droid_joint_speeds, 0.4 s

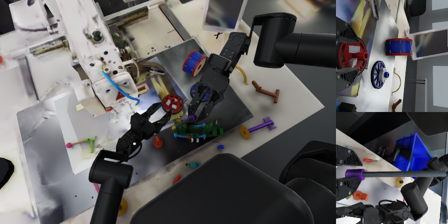R joints 55 -102 -43 -117 -52 -4 73, 291 -161 208, -38 69 -62, 90 43 -7, 20. L joints -10 18 -38 -103 9 20 -29, 425 -127 48, 39 -88 -26, -92 -40 0, 47. Camera 137 14 757, 35 -19 -92, -47 -88 0

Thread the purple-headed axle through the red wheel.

[0.00, 0.00, 0.00, 0.00, 0.00, 0.00, 0.00, 1.00, -0.15, -0.12, -0.14, 0.21, 0.02, -0.04, 0.10, 0.65]
